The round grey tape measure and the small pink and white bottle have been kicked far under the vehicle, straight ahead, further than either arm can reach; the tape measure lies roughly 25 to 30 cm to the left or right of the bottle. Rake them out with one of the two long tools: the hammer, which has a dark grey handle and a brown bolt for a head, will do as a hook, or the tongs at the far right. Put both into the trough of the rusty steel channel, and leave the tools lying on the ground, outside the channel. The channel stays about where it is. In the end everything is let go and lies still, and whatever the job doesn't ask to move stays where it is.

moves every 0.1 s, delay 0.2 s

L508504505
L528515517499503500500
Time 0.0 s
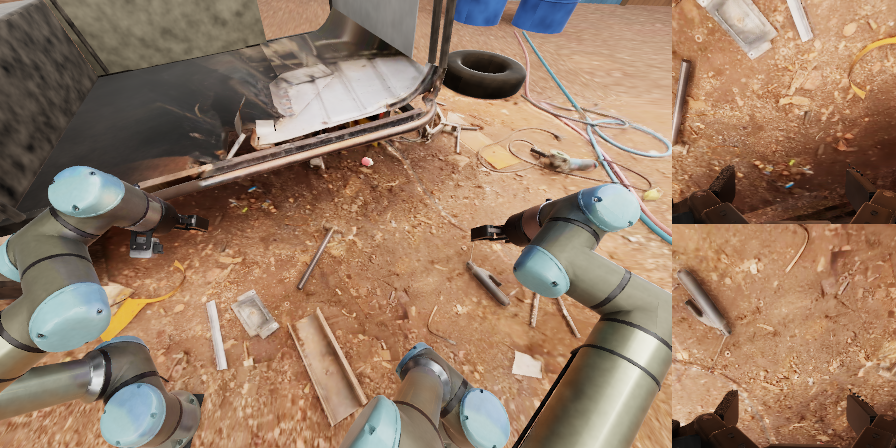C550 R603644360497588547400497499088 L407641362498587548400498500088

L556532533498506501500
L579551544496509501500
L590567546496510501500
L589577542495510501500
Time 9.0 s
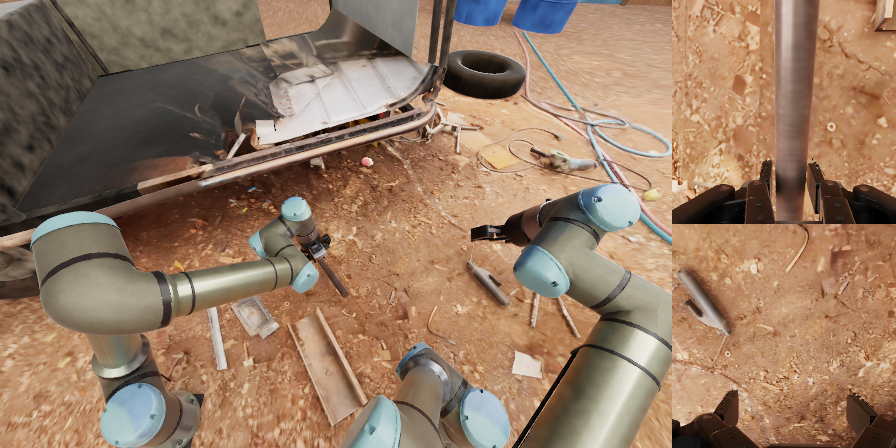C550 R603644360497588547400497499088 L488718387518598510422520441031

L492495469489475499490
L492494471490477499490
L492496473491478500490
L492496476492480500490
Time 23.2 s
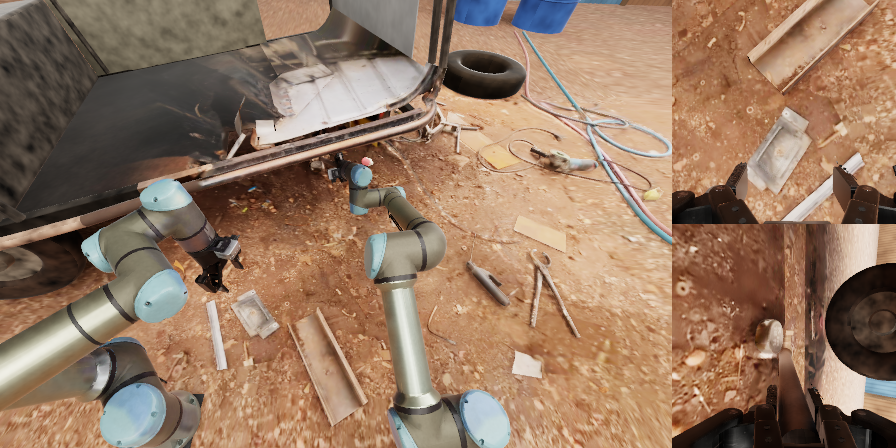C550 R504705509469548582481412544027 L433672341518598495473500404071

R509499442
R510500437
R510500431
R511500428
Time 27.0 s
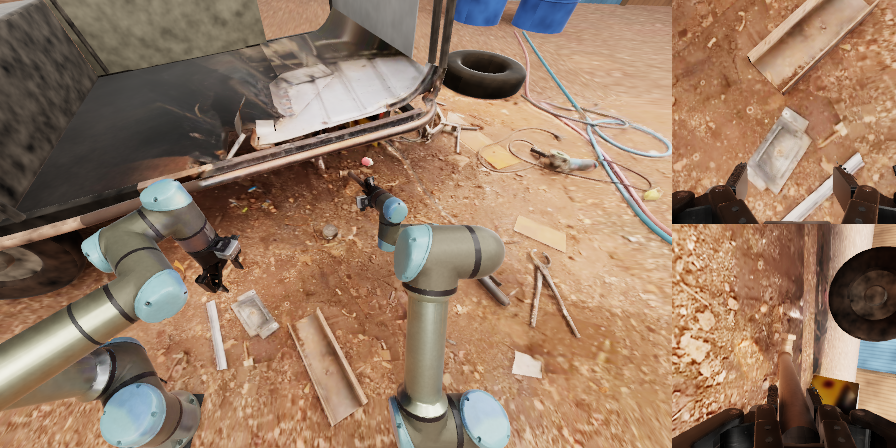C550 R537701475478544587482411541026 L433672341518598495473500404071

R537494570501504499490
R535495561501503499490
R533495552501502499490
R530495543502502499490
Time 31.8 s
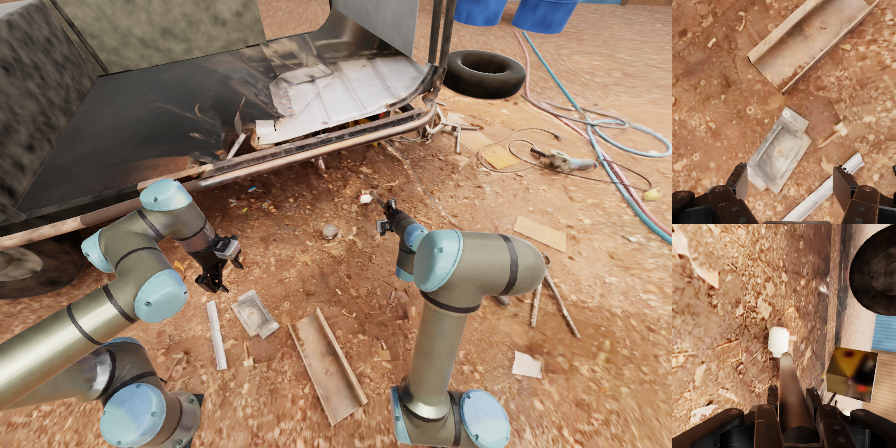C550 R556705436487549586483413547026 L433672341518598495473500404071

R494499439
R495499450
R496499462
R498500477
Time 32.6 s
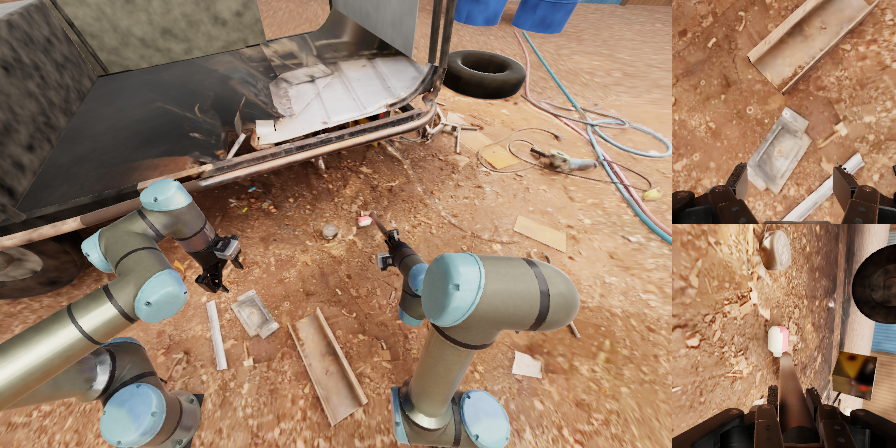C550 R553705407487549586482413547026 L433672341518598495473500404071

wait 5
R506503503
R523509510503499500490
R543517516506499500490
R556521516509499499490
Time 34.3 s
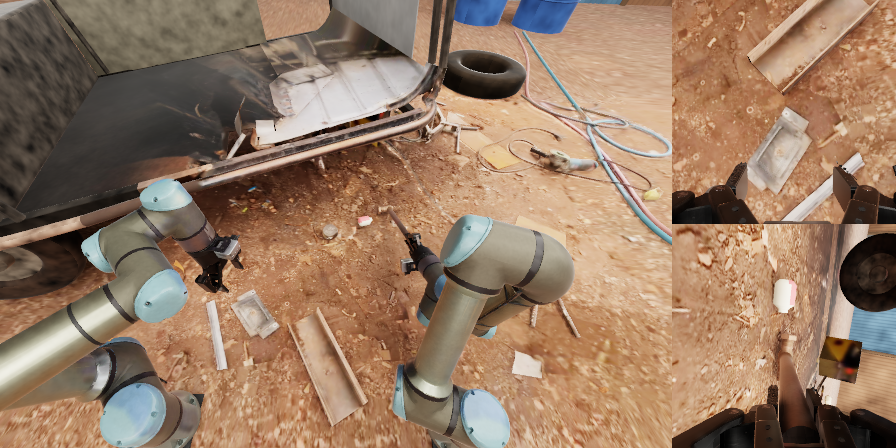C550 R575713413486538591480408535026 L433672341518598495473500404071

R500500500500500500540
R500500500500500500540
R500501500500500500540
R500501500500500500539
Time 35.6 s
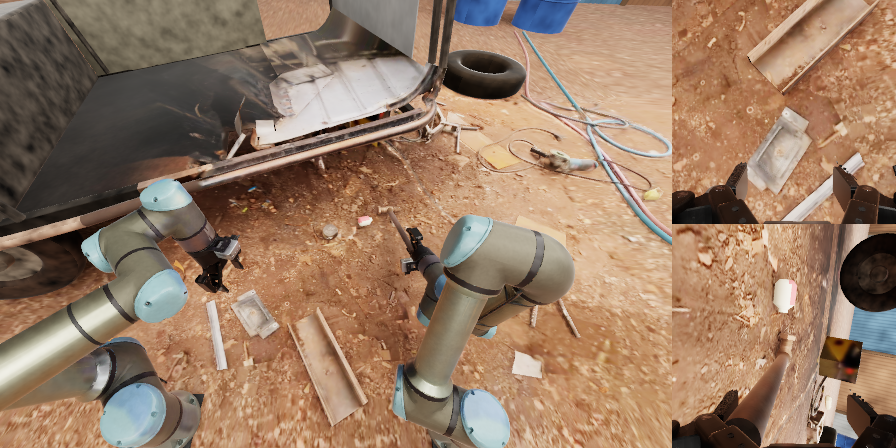C550 R575714412486539591480409536088 L433672341518598495473500404071

R504537458486508508500
R501511487496503503500
hold
hold
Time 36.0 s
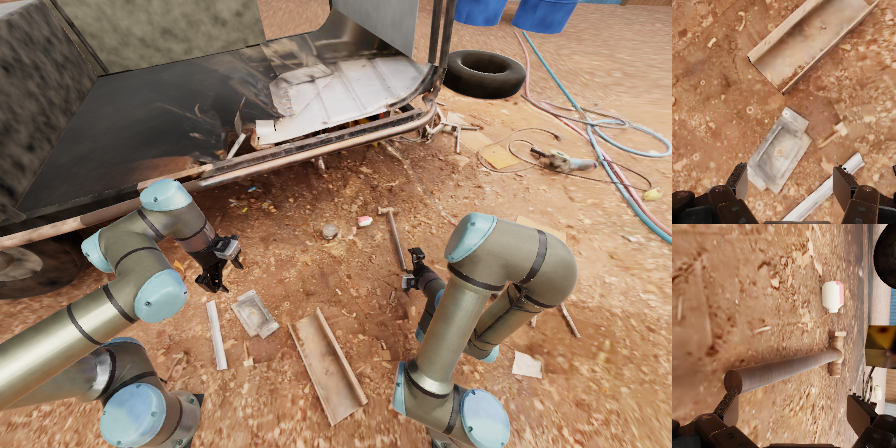C550 R577728397490553584494415553088 L433672341518598495473500404071

hold
hold
R499499500499499499500
R497494500499497497500
R493487500498495494500
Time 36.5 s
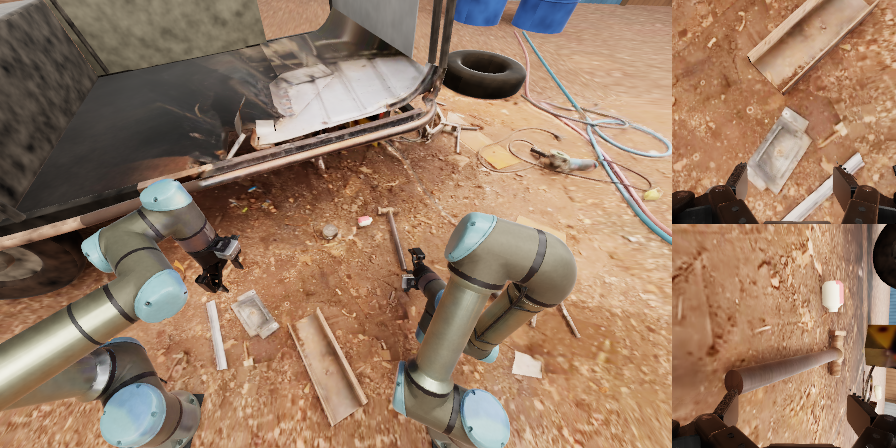C550 R577728397490553584494415553088 L433672341518598495473500404071

R488480499498493492500
R484475497497491490500
R482472495497489489500
R480470491496489488500
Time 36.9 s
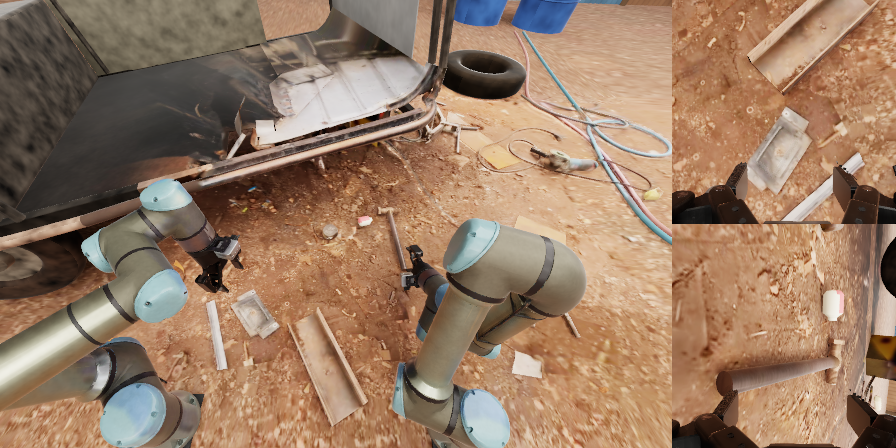C550 R574722396488556582482418554088 L433672341518598495473500404071

R480471488496489488500
R480472485497489489500
R483477485498490491500
R486482486498492493500
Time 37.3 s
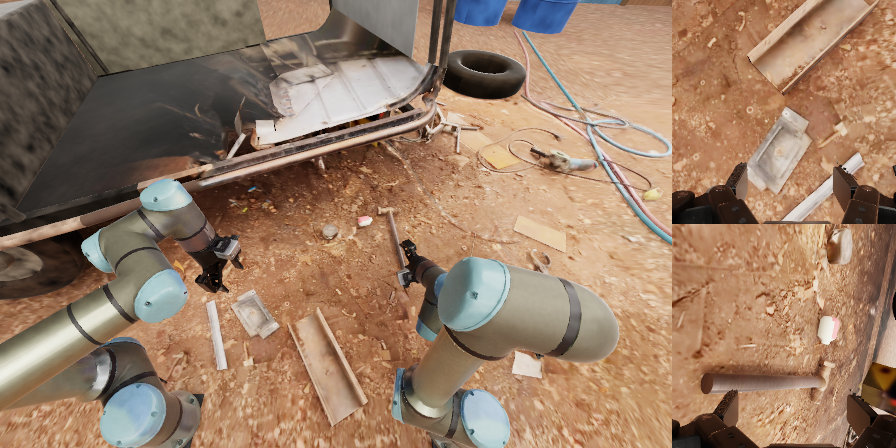C550 R567712392485562577463424554088 L433672341518598495473500404071

R490490490498495495500
R495495495499498497500
R498498499
hold
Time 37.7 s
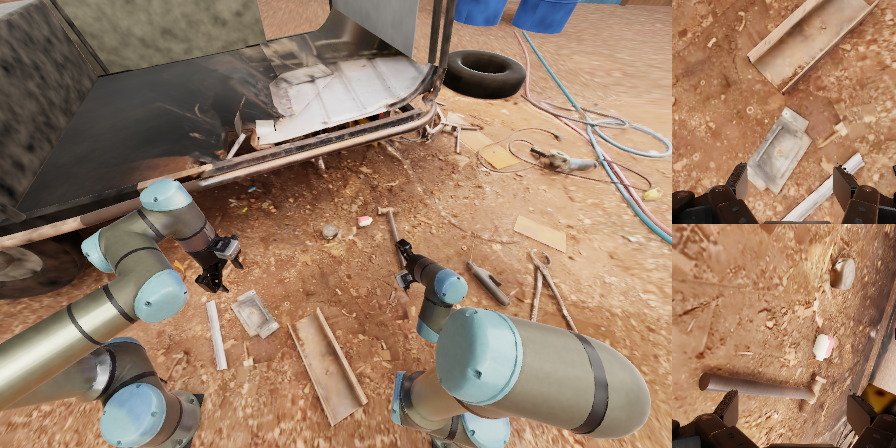C550 R563707389484565575454428552088 L433672341518598495473500404071

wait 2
R500500502500499500500
R499501508499497498500
R497504517497494496500
R494507526495491492500
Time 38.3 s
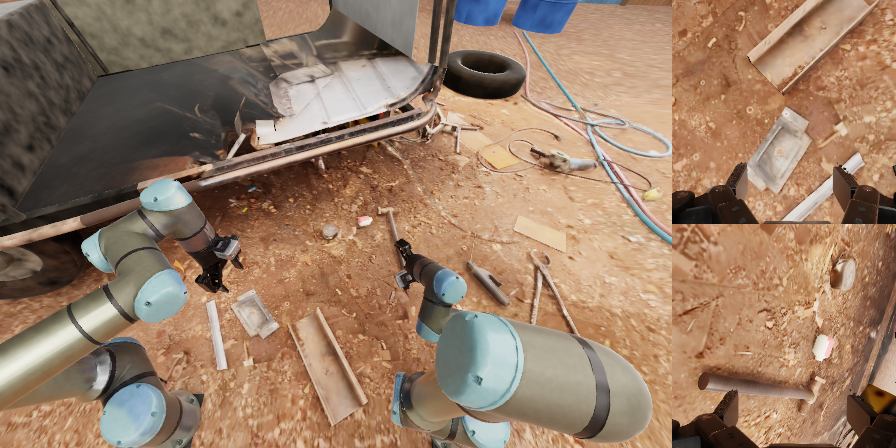C550 R563707389484565575454428552088 L433672341518598495473500404071

R491509533493488490500
R487511539492485488500
R483512544491482487500
R478514547490479485500
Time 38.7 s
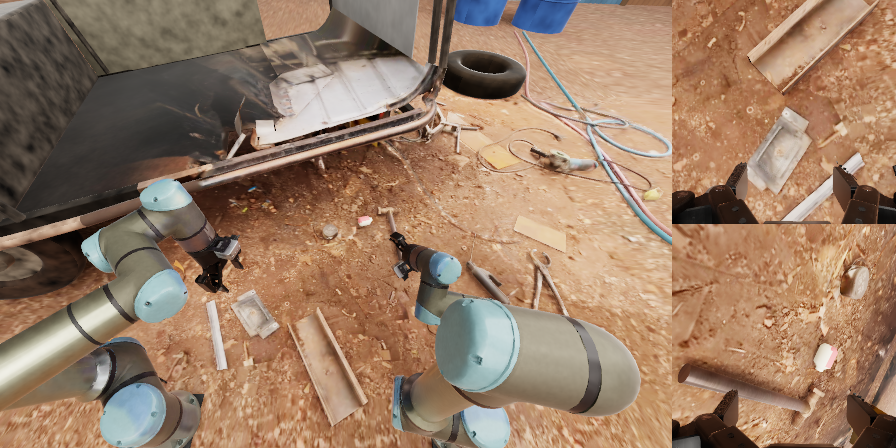C550 R560709401482572567439438549088 L433672341518598495473500404071

R473515548489476484500
R467516547489474483500
R462516546489472483500
R456516542489470483500
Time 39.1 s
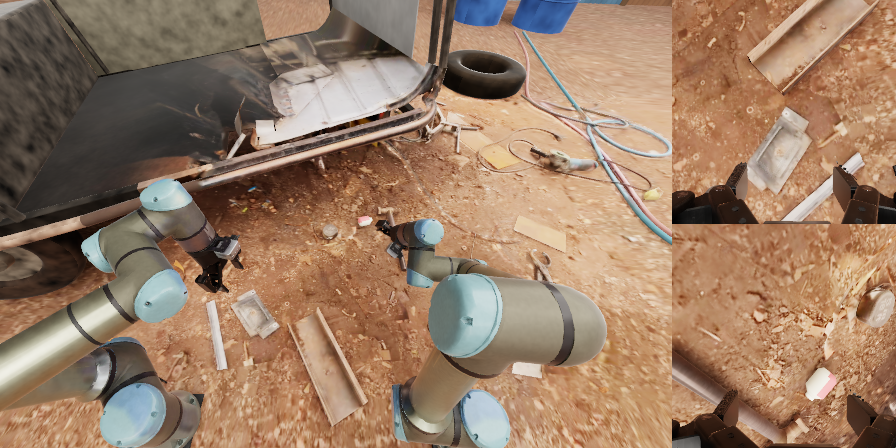C550 R550714418480583552416458535088 L433672341518598495473500404071

R453517537488469484500
R449517531488468484500
R448516526488468485500
R447515520489468486500
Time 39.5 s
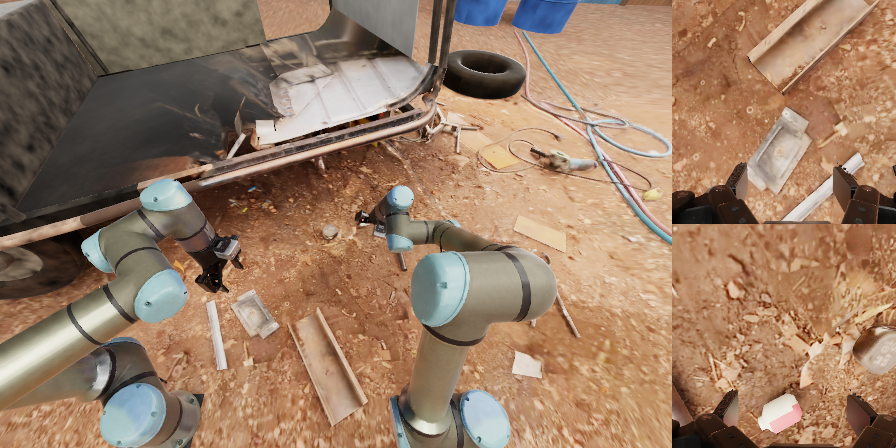C550 R536719430482592535403478508088 L433672341518598495473500404071

R449513514490469487500
R452512508490470488500
R455510503490472489500
R460509500491475491500
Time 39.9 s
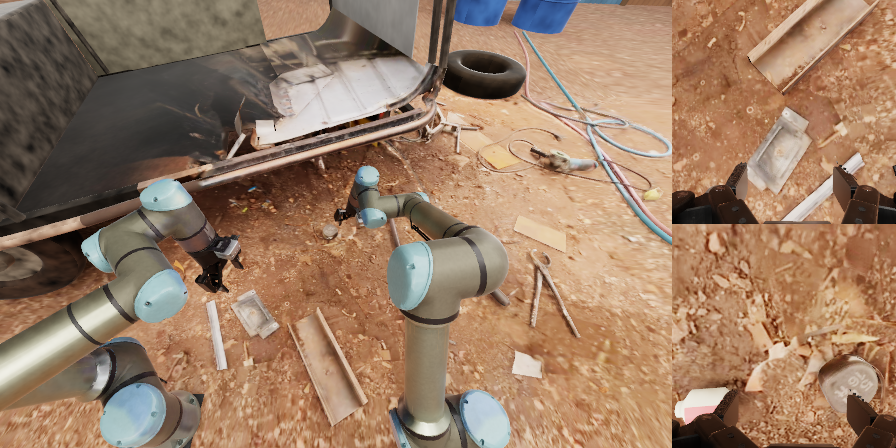C550 R517724437489598516405494471088 L433672341518598495473500404071

R465508497492478493500
R472507497494482494500
R479505496495487496500
R487504497497492497500
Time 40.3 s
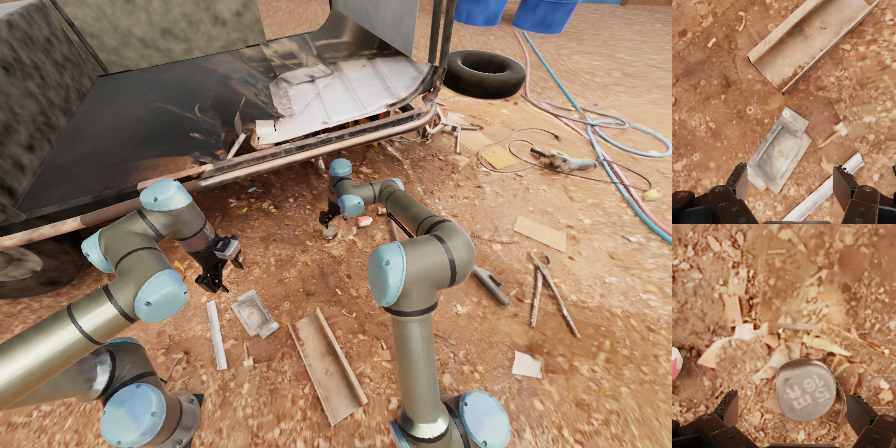C550 R502726437498600502419500441088 L433672341518598495473500404071

R495502498498497499500
R499502499
hold
hold
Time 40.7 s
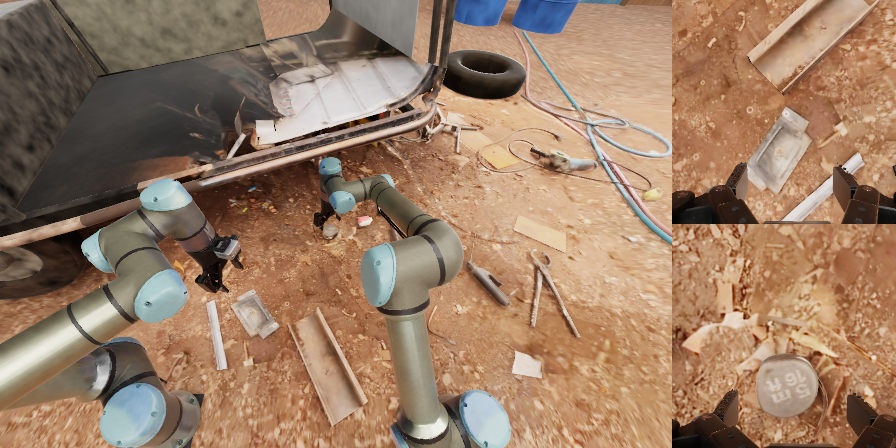C550 R499727436500600500423500436088 L433672341518598495473500404071

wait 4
R500515500500502500500
R500540501500507500500
R500549501500509500500
R500532500500507500500
R500510500
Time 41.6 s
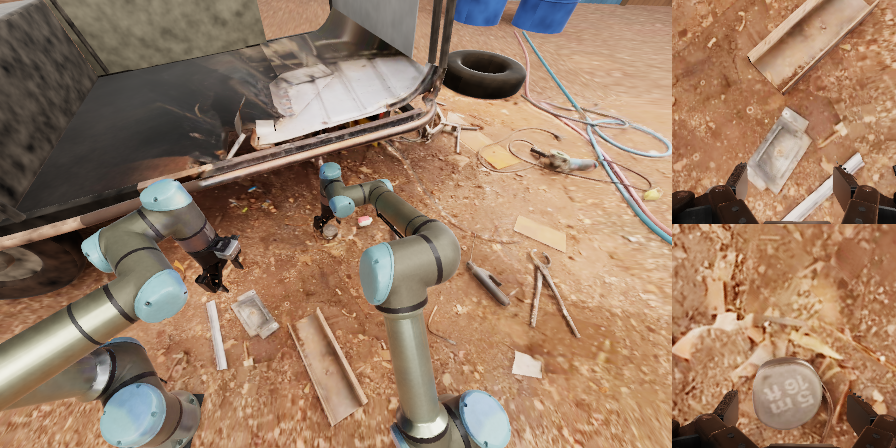C550 R499735436500600500420500440088 L433672341518598495473500404071

hold
hold
hold
R500499500500500500460
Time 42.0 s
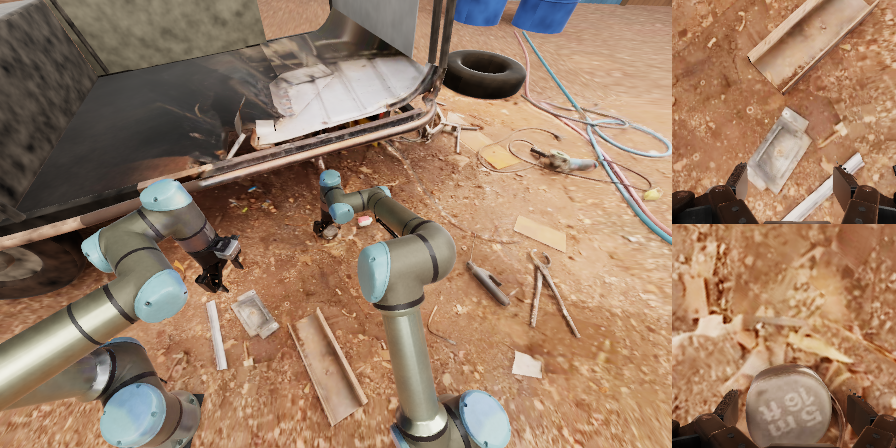C550 R499741436500600500418500443088 L433672341518598495473500404071

R500499500500500500460
R500499500500500500460
R500499500500500500460
R500499500500500500460
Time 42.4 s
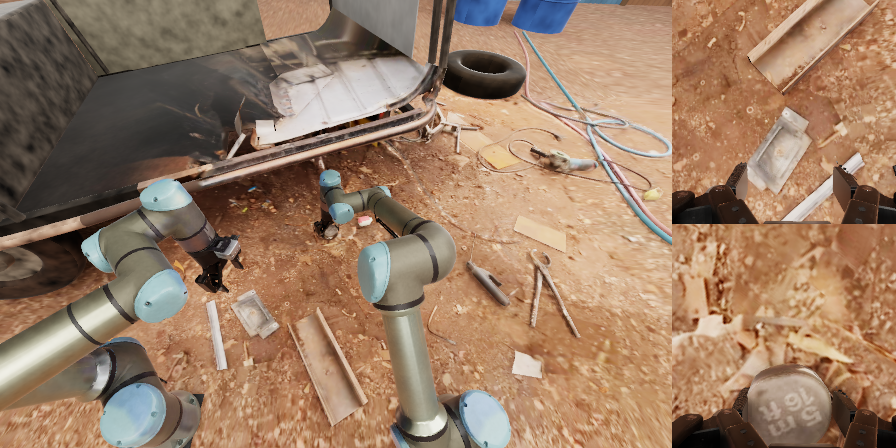C550 R499741436500600500418500443066 L433672341518598495473500404071

R500499500500500500460
R499498499500499500460
R496497494500496500490
R492494487500491500490
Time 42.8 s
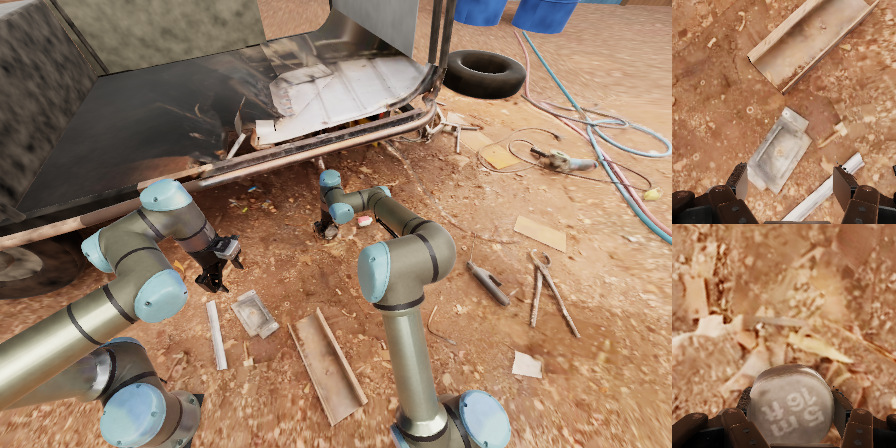C550 R499740436500600499418500443064 L433672341518598495473500404071

R486491478501486500490
R483489471501482500490
R480487464500478500490
R479485458500475500490
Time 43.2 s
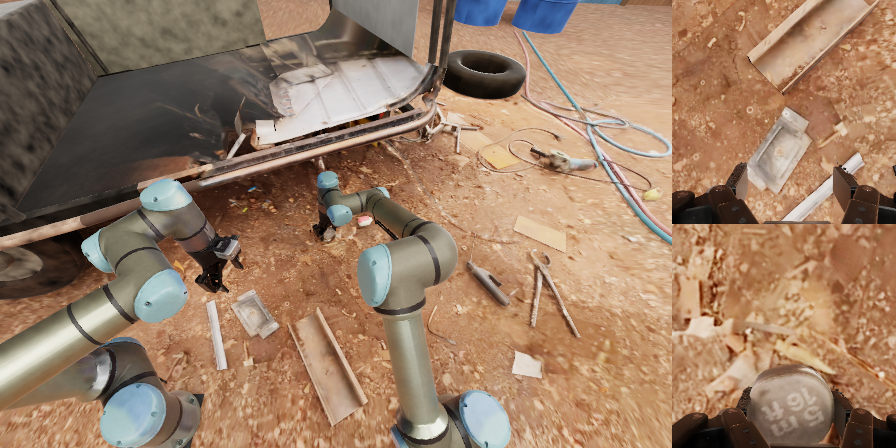C550 R495738429500600500427500432064 L433672341518598495473500404071

R478484452500472500490
R478484446501469500490
R478484442500466500490
R480485437500464500490
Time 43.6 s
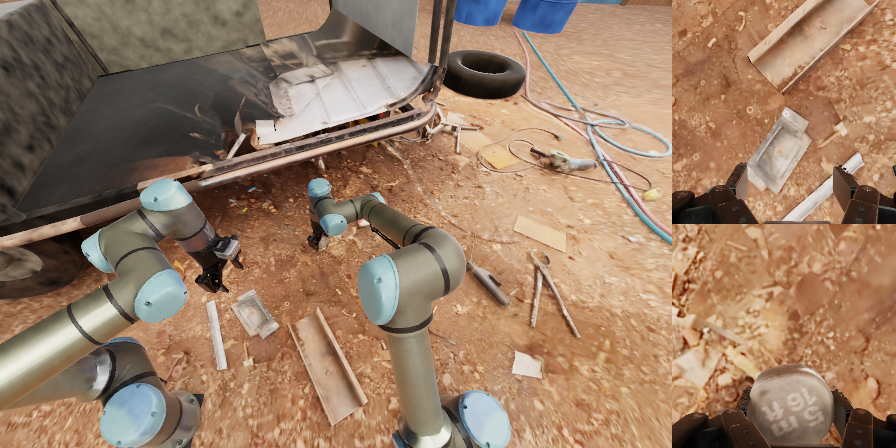C550 R489734415500600499449500414064 L433672341518598495473500404071

R482485434500463501490
R485487430501463501490
R488488429501462501490
R491490428501462500490
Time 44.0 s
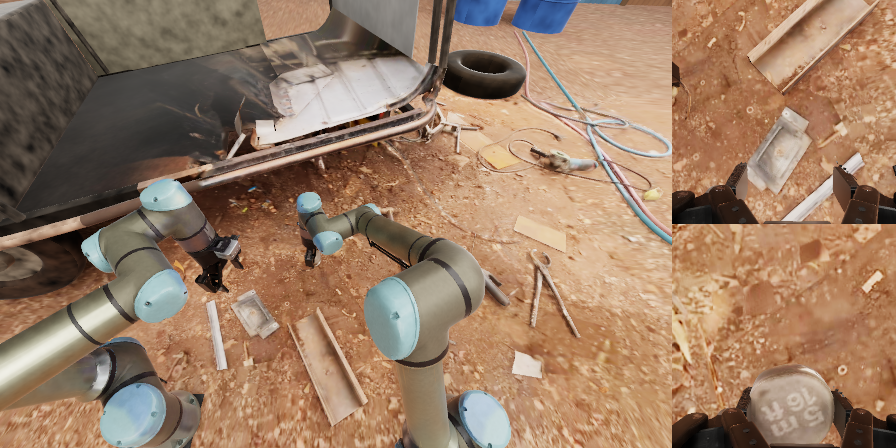C550 R482729392500600499492499400064 L433672341518598495473500404071

R495491429500462500490
R498493430500462500490
R501494432500463500490
R503496435501465500490
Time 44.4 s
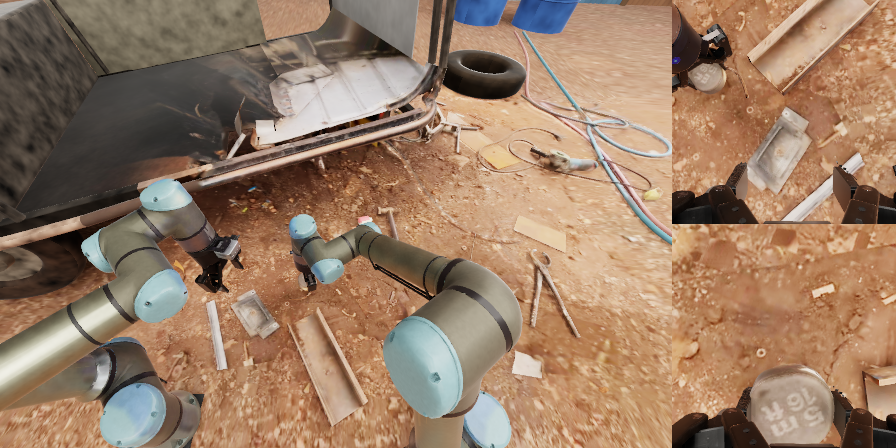C550 R480725363500600499544499410064 L433672341518598495473500404071

R506498438501467500490
R508499444501470501490
R509500449500472501490
R508501455500475500490
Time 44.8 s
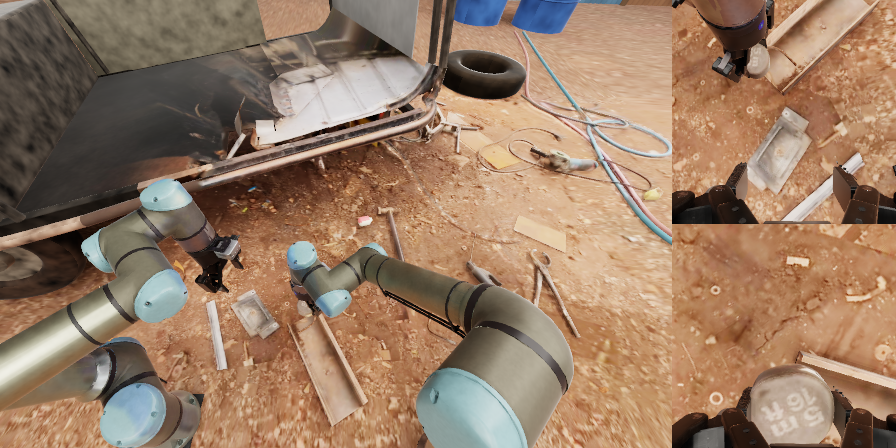C550 R482725343501600500574499433064 L433672341518598495473500404071

R508501462500479500490
R507501470500483500490
R506501478500488501490
R503501486501492500490
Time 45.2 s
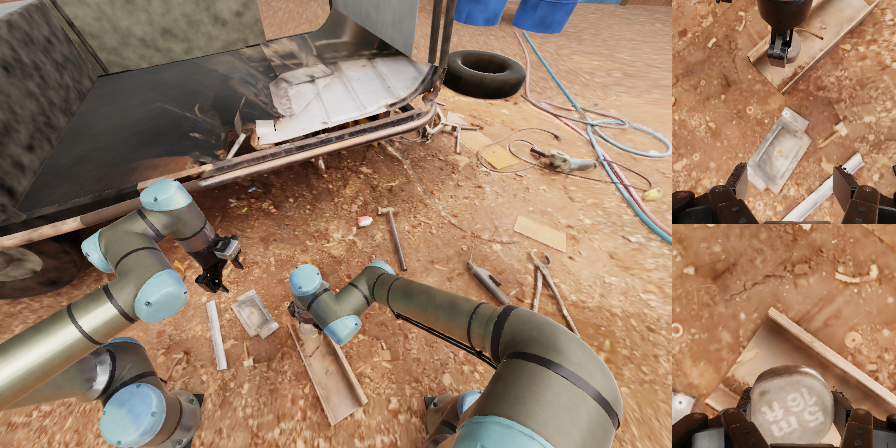C550 R485725327500600500591499458064 L433672341518598495473500404071

R501500494501497500490
hold
hold
hold
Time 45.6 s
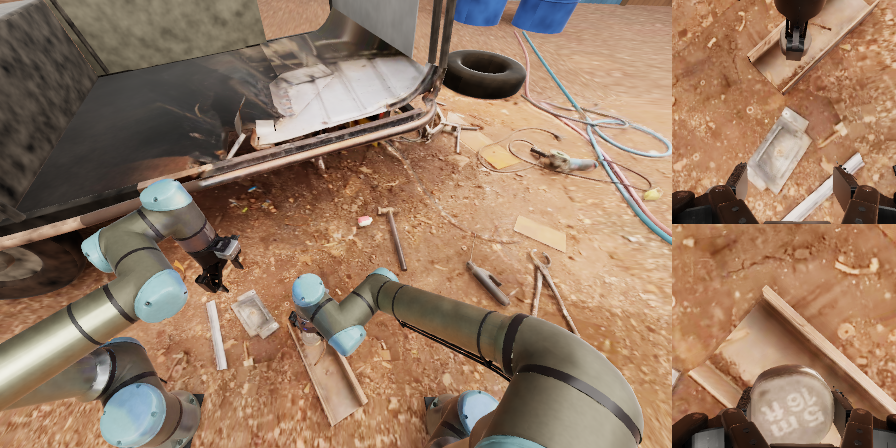C550 R487725322500600500594500466064 L433672341518598495473500404071

hold
R500513502
R502538503
R504549503
R504533501
R502511501
